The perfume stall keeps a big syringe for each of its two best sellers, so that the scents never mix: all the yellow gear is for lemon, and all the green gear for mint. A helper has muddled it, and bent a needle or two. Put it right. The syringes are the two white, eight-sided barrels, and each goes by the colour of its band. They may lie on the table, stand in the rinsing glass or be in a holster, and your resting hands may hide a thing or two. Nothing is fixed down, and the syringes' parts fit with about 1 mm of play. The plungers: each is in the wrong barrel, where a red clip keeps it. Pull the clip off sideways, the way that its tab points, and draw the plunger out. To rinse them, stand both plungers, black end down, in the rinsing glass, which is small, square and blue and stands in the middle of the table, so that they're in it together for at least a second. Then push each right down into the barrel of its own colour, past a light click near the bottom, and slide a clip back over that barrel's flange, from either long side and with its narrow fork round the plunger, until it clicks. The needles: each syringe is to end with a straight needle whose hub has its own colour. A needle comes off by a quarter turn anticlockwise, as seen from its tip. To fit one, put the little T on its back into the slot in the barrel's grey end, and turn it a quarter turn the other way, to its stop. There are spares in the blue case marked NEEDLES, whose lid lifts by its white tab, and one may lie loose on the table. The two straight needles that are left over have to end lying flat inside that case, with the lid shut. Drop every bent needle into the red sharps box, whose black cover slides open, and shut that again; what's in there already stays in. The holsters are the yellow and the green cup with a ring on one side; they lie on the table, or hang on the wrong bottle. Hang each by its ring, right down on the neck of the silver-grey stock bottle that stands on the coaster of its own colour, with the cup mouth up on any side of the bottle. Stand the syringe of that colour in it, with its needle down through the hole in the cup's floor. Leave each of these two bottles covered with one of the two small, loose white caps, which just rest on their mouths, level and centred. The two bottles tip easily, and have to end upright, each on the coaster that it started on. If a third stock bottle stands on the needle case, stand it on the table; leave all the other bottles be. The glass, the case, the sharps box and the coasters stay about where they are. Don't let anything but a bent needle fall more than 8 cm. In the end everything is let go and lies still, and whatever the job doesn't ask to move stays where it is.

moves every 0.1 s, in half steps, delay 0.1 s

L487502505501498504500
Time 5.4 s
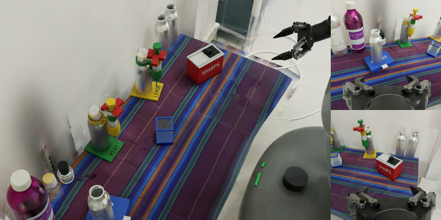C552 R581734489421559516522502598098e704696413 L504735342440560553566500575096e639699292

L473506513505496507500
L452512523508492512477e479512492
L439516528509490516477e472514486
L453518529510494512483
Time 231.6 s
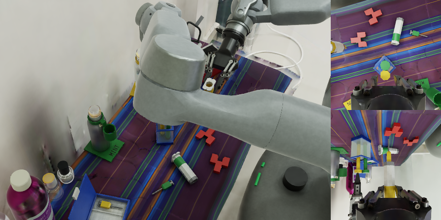C552 R529732443458529414590499456025e650697498 L499743436499600500433500425037e502627356

Re498486510 L501520504
R504502501 L501508504502500500462
L504504503500500500462
L504500503500500500474
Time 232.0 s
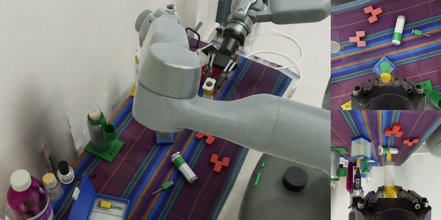C552 R529732443458529414590499456025e650696500 L499747436499600501434500425024e501631356

L502498502500500500477
L502498502500500500477
L502500502500500500477
R497502493498494500490 L502488502
R496502489498490500490 L502476500
R487506481500484498490 L502452502
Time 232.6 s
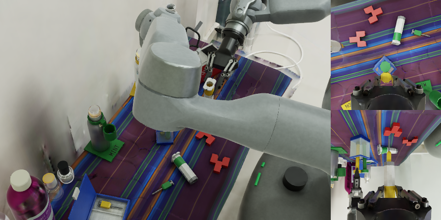C552 R529731442460529413591499458025e648696500 L499746436499600500434500425023e502630355

R485508474500476498490 L504434503e500478480
R480506476500476498490 L503424505e499478475
R482510480501478496490e425492507 L505424503
R486508487501486496490e448480514 L505446503502500498490
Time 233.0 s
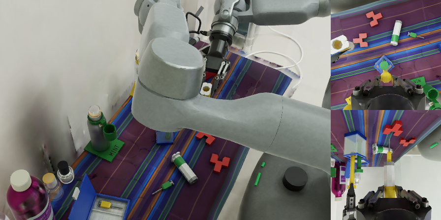C552 R527732438474530408596498472025e637699499 L499733436499600500434500425023e502626352

R495510495500494498490 L507446504504494499490
R503508496 L515438499504488499490
L513434505506490501490
Re497478514 L520438504506488501490
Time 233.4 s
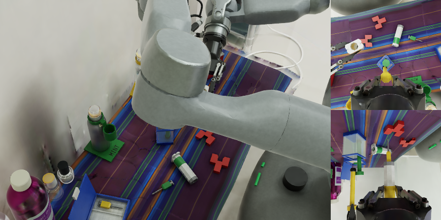C552 R526733437478530407597497476025e631696501 L500721436500600503438502421023e503619349

Re496474518 L526434501506482499490
R504508503 L526428501506480499490
R504506501 L533432500506480499490
L538434502505480497490
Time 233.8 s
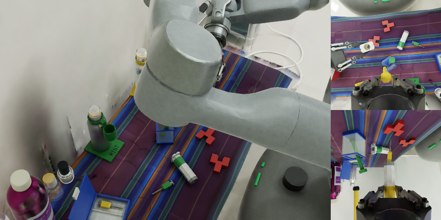C552 R526733437479530407597497477025e630693503 L505709436500600507450506414023e505612345

Re498482512 L541436500505480497490
Re497478514 L545450501503480496490
R504506503 L549468500501482496490e524452503
R504506501 L547478499499486496490e527452509
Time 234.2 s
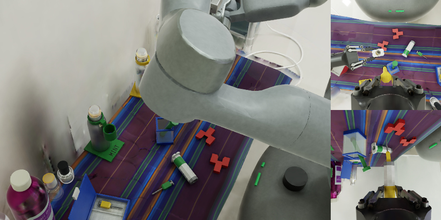C552 R526733437478530407597497477025e630691504 L513698436502600509464509407023e507605342

L533484499498490500490
L527496497498492498490
Re496482509 L525506497498492498490
Re496480511 L523506498498494498490e512480511
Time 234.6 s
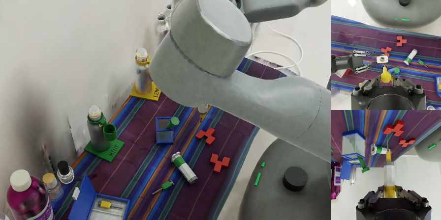C552 R526733437479530407597497477025e630690505 L519695436503600509471509405023e511599343

R504504501 L520506500498496498490e516478511
R502504498 L513504498
L513504498498496500490
L514504501
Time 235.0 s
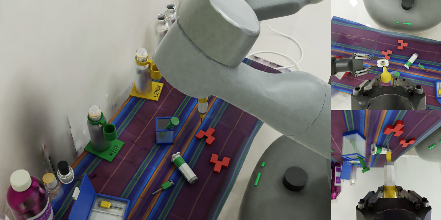C552 R526733437479530407597497477025e629688506 L522696436504600508475509404023e512597344

Re496486507 L514504501498496498490
Re496482509 L514504501
R504504501 L510502500e507490504
R504504501 L506502499e508488502
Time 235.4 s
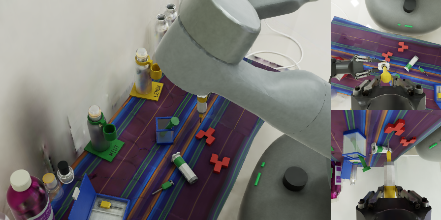C552 R526733437478530407597497477025e629686507 L524697436505600507477508403023e513597345

hold
hold
L504500501
L504500501
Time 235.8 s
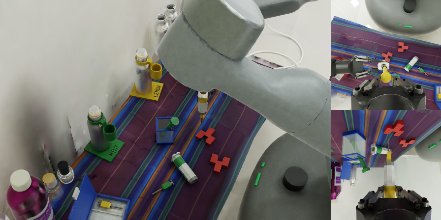C552 R526733437479530407597497477025e629686507 L524697436505600507477508403023e514595345

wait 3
L504500501
L504502501
L504506503
L503508505498500502490
L503512505
L501514504499500504490
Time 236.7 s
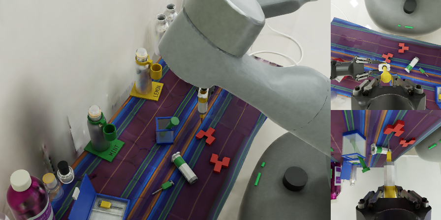C552 R526733437479530407597497477025e629686507 L526698437504600507476507403023e514595347

L497514504
L502514500
L500514500
L500510500
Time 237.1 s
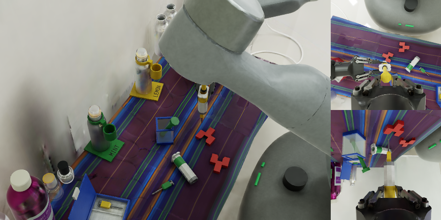C552 R526733437479530407597497477025e629686507 L526701438503600507476507403023e514596348

L498510500
L498512502
L500510500
L500504500
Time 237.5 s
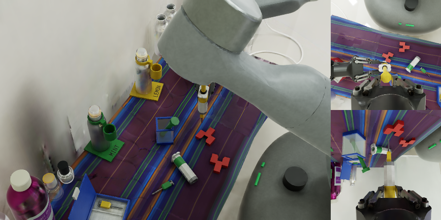C552 R526733437479530407597497477025e629686507 L526703438503600506476507403023e513596349

hold
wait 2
L500508500
L500512500
L502526500
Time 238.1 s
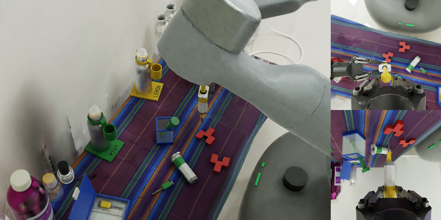C552 R526733437479530407597497477025e629686507 L526704438503600507476507403023e513597350

L502538502
L504550503e479542514
Re496486507 L504556503e473550513
Re496484507 L505552503
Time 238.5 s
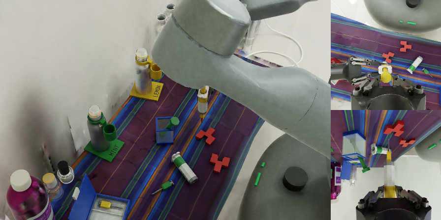C552 R526733437478530407597497477025e629686507 L526712438502600506476507403023e511602352

R502504500 L505544503
R502504500 L504532501
L502524500e484534501
L500512500e486528497
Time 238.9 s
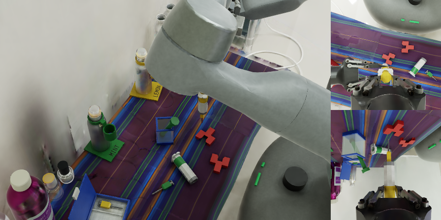C552 R526733437479530407597497477025e628684508 L527720439502600506476507403023e508607354

hold
R498496500 L500500500498502500514
R498496500 L500500500498502500513
L500502500500500500511
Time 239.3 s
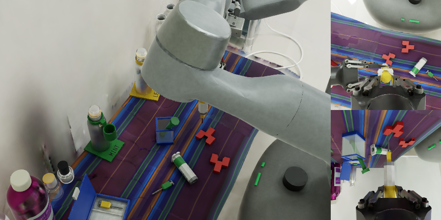C552 R526733437479530407597497477025e628684508 L527720439503600506476507403028e507610353

hold
hold
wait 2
L498492498
L498484498
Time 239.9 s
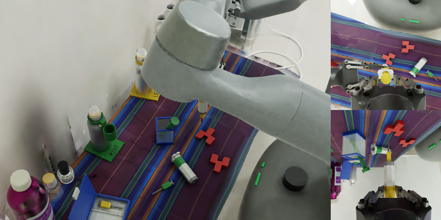C552 R526733437479530407597497477025e628684508 L527721439503600506476507403035e507610353

Re497486505 L499462496500498500500
Re496484507 L502446492500496498500
R502504500 L506438481501486496500e499486457
R504504499 L509442467501476494500e499486445
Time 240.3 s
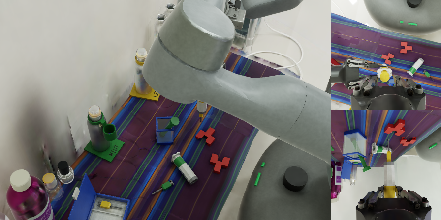C552 R526733437479530407597497477025e628682509 L527713437503600506479507402035e508607349

R500500502502506498490 L515462456504470493500
R498500502504510499490 L516478450504466493500
R499502504509518498490 L521508447502464490500
R499502504511526498490 L521528449502464490500
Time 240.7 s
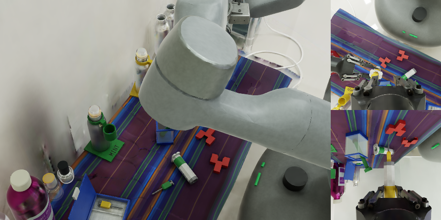C552 R524733438473532409596497471025e631680510 L529706429507599510503510401035e507606337

R501496506511530498490 L520548451502464490500
R503496507513532498490 L520556453502462490500
R501496504513534498490 L517562457500462490500
R502494502513534498490 L516564460500464488500
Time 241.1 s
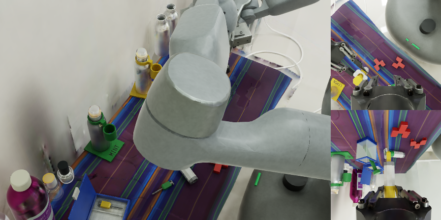C552 R522733439454540421586500449025e642675512 L531715420509598515531511406035e505612326

R502494502513532498490 L515566464502464488500
R502494502513532498490 L515568464502462490500
R505496497509518498490 L515542477499480494500
R505496495509518498490 L514542480500480492500e498512489
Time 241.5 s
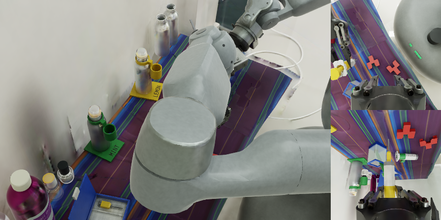C552 R521732440438547438572504431025e651670512 L533728414511598519555510417035e503622318

R494498507510528500490 L507556483504468493500e500522482
R505496497506518499490 L504544478499478494500
R503496495507518497490 L510544482500480492500
R495498505511528498490 L507556487504470493500
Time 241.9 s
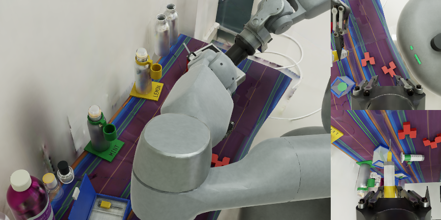C552 R521732442429551451561509421025e654669512 L534737411512597522568508427035e502626316

R501496494506518499490 L509546484499476494500e500502500
R502496490506518499490 L510546482499478494500e498508502
R496498501508526500490 L503556486504470493500
R500494488504516499490 L508548481500478492500
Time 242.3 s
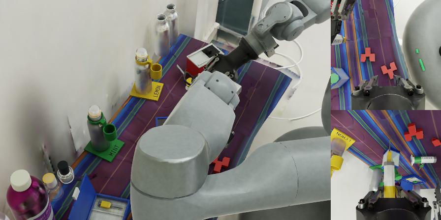C552 R519732444422555469545515412025e655670511 L535747409512596527581506442035e502630314

R500496490504514499490 L507540487499482494500e498512502
R496496499506520499490 L504538493503478496500e496506507
R498496491504518499490 L503542484501480496500
R498496487502510500490 L506530489499486494500
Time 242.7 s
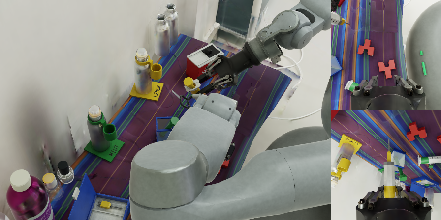C552 R519731445419557483533519407025e652674510 L536756407511595529589504455035e501635313

R498498491504510501490 L504524493501488496500
R498500498504512499490 L498520498500488498500e496486518
R498498489502510498490 L503518496501490496500e494474527
R497498493502508500490 L497514495500494498500
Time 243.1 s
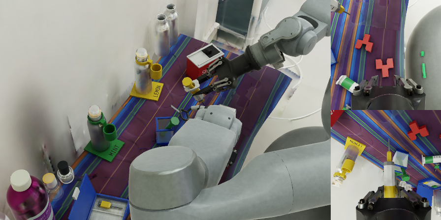C552 R519731445418557492525522406025e649679509 L537760405511594531593501463035e501637313

R497498493502506500490 L497514493500494500500
R499502496502506500490 L498510500500494500500e497482524
R499500494500506500490 L502510498500494498500e496472532
R501502494e481500502 L496508497
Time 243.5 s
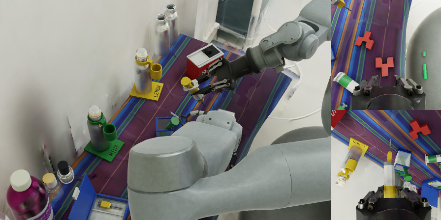C552 R518731445418557498519524405025e646683508 L537763405511594532595500467035e501634317

R498498498504512499490e466514497 L497506495
R498500502509520498490 Le499474526
R497502483502510498490 Le499474526
R499502484 L496500501
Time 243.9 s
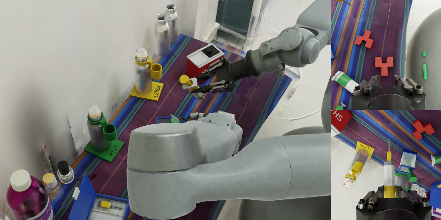C552 R518730446419557508510527404025e641687507 L537764404511594532595500468035e500631320

R501502496 L498500500
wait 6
L499506504
L499512506
L502524509
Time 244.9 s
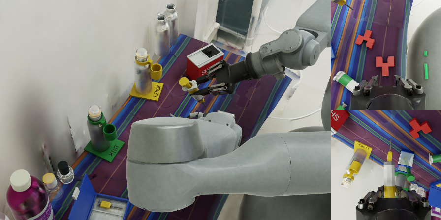C552 R518730445419558508510527404025e639688506 L537764405510594532595500468035e500630323

Re485480511 L502530513502498500500e494510540
Re483476515 L503534513e493512544
R502502502 L503536507
R504504501 L503530507
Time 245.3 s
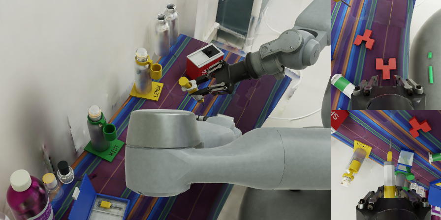C552 R517730444419558507510527404025e637686507 L538770407510594533595501469035e499632329

L501522506
Re492484509 L501510506500500500464
Re492484509 L500504502500500500464
R501502504 L502500500500500500476
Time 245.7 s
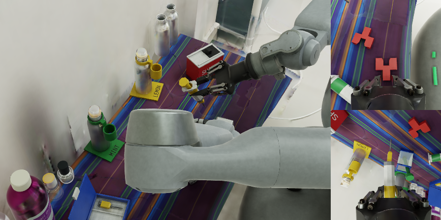C552 R517730444419558507510527404025e637685508 L538773408510594532595501469020e499635331

L502500500500500500483
L502500500500500500483
L502500500500500500483
R506502501500504502490 L502490500
R512506500497508504490 L502480500
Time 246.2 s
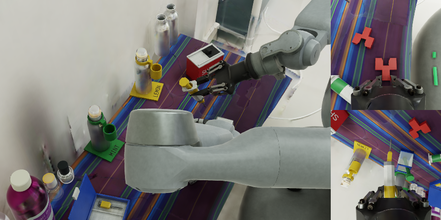C552 R518730445418557508509527404025e636684508 L538773408510594532595501469017e499634331

R518512491495510503490 L497454505501498496490e507460485
R520512490495512503490 L494434509504496491490e510448471
R515508489495506503490e495508497 L492452509503498495490
R506502491e493494503 L490454508504494491490
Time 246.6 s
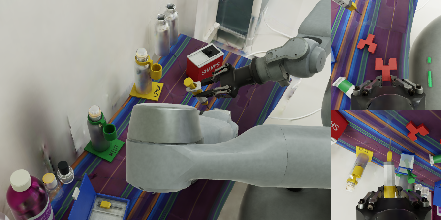C552 R521732444418556513501524403025e637687507 L536764409512593534596498471017e500628327

L491442514505490485490
L477430522509488486490
L476432526509488484490
L472434527509486484490
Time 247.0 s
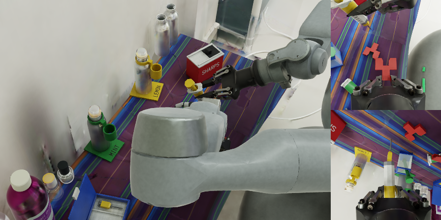C552 R521733444418555512501524403025e637686507 L535753412520590538597489477017e502622320

L467434530509486484490
L478458518506492489490
L473462521506492489490
Re489492504 L474456525507490485490
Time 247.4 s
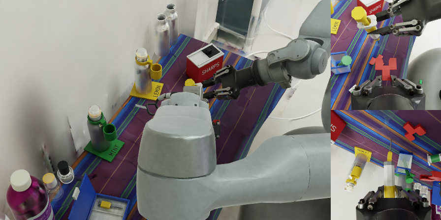C552 R521732444418555512501524403025e637686507 L530742416526586545596479484017e504619313

Re489492504 L465454530507488487490
L473464523506490489490
L483480513503496495490
L483486511503496496490e501488506
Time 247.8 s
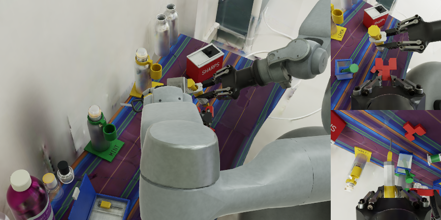C552 R521732444418555512501524403025e636685508 L526735421530581550595471489017e505619311

L487484514503496495490e500488510
L483486513503496495490
L485490511501496494490
L490492510
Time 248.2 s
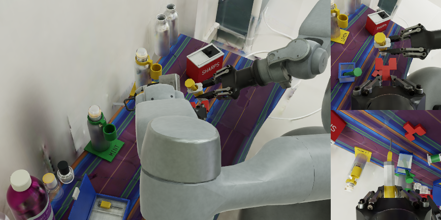C552 R521732444418555512501524403025e636685508 L523732423532579553594468491017e505618311

L492492509501498496490
L494492507
L493494507503498496490
Re491494504 L494494507
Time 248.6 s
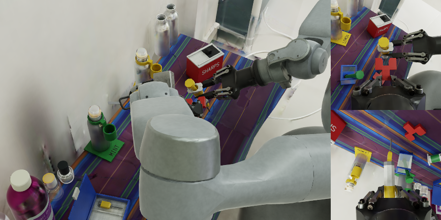C552 R521732444418555512501524403025e636685508 L522730425533578554594465492017e505618312

Re489492504 L495494505501498496490e500492508
L497496504e500490508
hold
hold
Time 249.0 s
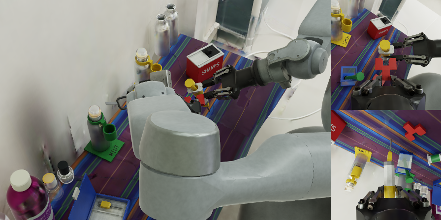C552 R521732444418555512501524403025e635684509 L521729426534577554593464493017e505617313

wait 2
L500500502
L500500502
L501500506
L502498509500500502490
L504498511
L506498509
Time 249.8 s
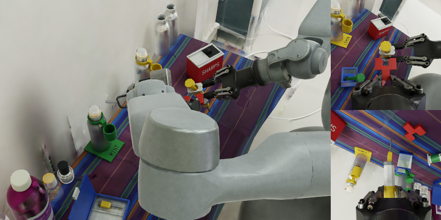C552 R521732444418555512501524403025e635684509 L521729427533577554593464493017e505617314

L504500511
L504500511
L501500506
L501498506e502490513
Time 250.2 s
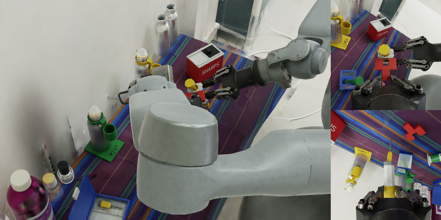C552 R521732444418555512501524403025e635684509 L521729429533577554593464493017e505616316

L500498510e501488516
L498498508
L496500507
L498498510
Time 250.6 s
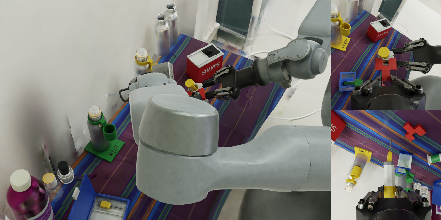C552 R521732444418555512501524403025e635684509 L522729430533577554593464493017e505615318

L501498506
hold
hold
hold
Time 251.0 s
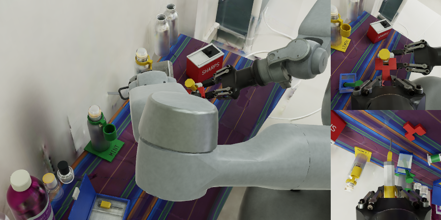C552 R521732444418555512501524403025e635684509 L521728431533577554593464493017e504615319

L499500504
L500498508
L500498512
L500498512
L500498512
L500498510
